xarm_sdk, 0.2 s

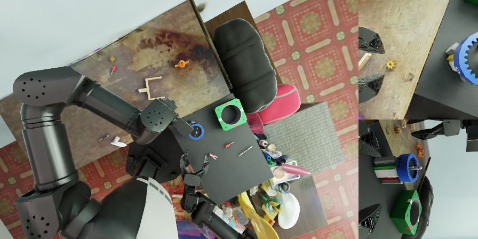R 295 -56 78, 85 46 -25, 48 -88 0, 85. L 363 196 66, 1 0 -100, -100 3 -1, 38. Camera 416 173 819, -8 -7 -99, 66 -75 0
right.set_servo_cartesian([295.1, -55.9, 77.6, -179.0, -75.5, 27.5])
right.set_gripper_position(781)
left.set_servo_cartesian([363.3, 195.8, 66.2, -179.7, -0.1, -91.4])
left.set_gripper_position(350)

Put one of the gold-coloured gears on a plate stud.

right.set_servo_cartesian([295.1, -55.7, 77.6, -179.1, -75.5, 27.5])
right.set_gripper_position(779)
left.set_servo_cartesian([361.3, 196.7, 50.1, -179.9, -0.2, -91.4])
left.set_gripper_position(336)
